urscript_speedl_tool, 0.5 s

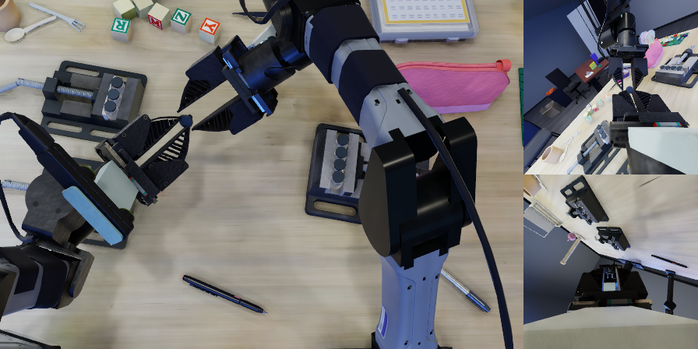R -46 695 336, -75 61 -26, 62 51 -60, 31. L -61 689 314, 70 0 72, 62 50 -60, 15. Camera 859, 7 94 34, 100 -7 0

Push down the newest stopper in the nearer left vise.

speedl(in_tool([-0.010, 0.076, -0.051, -0.21, 0.30, -0.47]), a=5) # right
rq_move(171) # right
speedl(in_tool([-0.039, 0.001, -0.095, 0.28, -0.49, -0.35]), a=5) # left
rq_move(229) # left
